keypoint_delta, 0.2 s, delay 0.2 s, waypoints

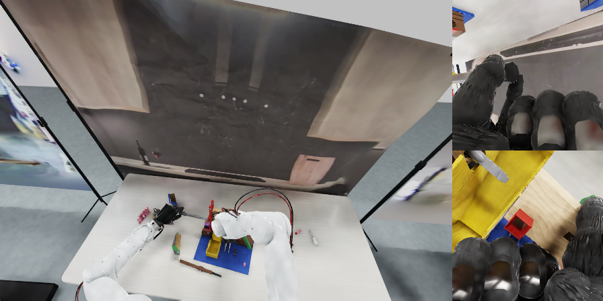R 49 1138 543, 31 42 85, 10 -91 41, 46, tips -13 -111 187, -15 -174 186, -4 -125 121, 9 -127 110, 20 -126 101. L -245 1139 619, 78 60 20, 22 -55 81, 17, tips 6 125 183, 0 162 182, 1 125 124, 13 124 111, 23 124 101. Camera 1274, 1 71 71, 100 -1 0

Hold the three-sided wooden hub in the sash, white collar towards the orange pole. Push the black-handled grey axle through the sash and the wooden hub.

R499501500506457518496541481t500499500i500500500l500500500 L512500496496508488503489516t500500500i500500500l500500500
